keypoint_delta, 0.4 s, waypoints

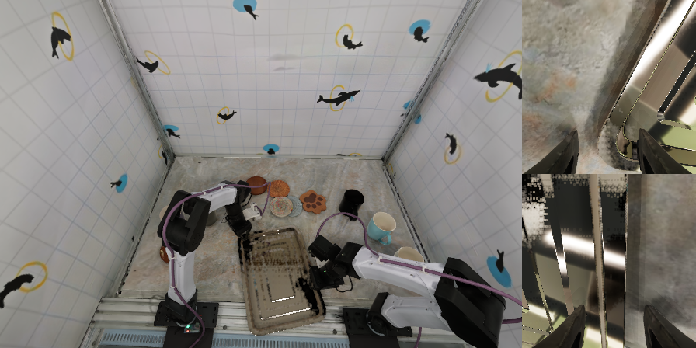R 182 846 223, -24 97 -6, 96 25 16, 41. L -87 846 410, 15 96 -22, 56 -26 -78, 40. Camera 864, -1 75 66, 100 1 0

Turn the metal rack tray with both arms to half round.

R499507499542512508464491495 L504507501474510530520489467
